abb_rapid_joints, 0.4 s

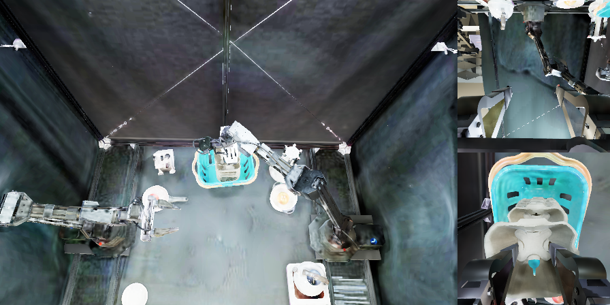R joints -33 38 -56 1 102 -40, 279 -11 217, 5 8 -100, -99 -15 -6, 41. L joints 0 -48 69 0 -22 -1, 2 160 279, 0 -100 1, 100 0 -1, 60. Camera -223 -3 1254, 44 -1 -90, 2 -100 2
T_ROB_R: MoveAbsJ [-32.6,37.7,-55.7,0.5,101.9,-40.1], vmax, fine, tool0;
T_ROB_R: g_MoveTo 41.4;
T_ROB_L: MoveAbsJ [0.5,-48.3,69.4,-0.3,-21.7,-0.6], vmax, fine, tool0;
T_ROB_L: g_MoveTo 60.0;

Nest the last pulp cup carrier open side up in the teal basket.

T_ROB_R: MoveAbsJ [-32.5,37.5,-54.9,0.5,101.5,-40.0], vmax, fine, tool0;
T_ROB_R: g_MoveTo 60.6;
T_ROB_L: g_MoveTo 60.8;
